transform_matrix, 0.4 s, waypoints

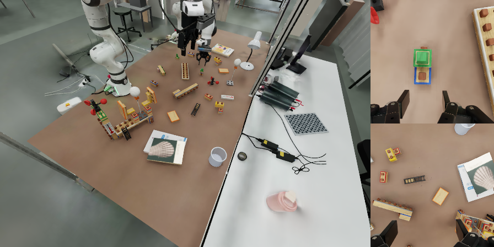R 560 -501 475, 5 -6 -100, -7 -100 6, 89. L 450 88 67, 6 -24 -97, -94 -33 2, 55. Camera 865 -1173 860, -23 55 -80, 89 46 6
right matrix: 0.996 -0.072 0.048 0.560 -0.069 -0.996 -0.060 -0.501 0.052 0.056 -0.997 0.475; gripper: 0.089
left matrix: 0.323 -0.945 0.058 0.450 -0.914 -0.327 -0.241 0.088 0.246 0.025 -0.969 0.067; gripper: 0.055

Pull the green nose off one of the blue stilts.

left matrix: 0.297 -0.952 0.073 0.460 -0.920 -0.306 -0.243 0.082 0.254 0.005 -0.967 0.066; gripper: 0.054
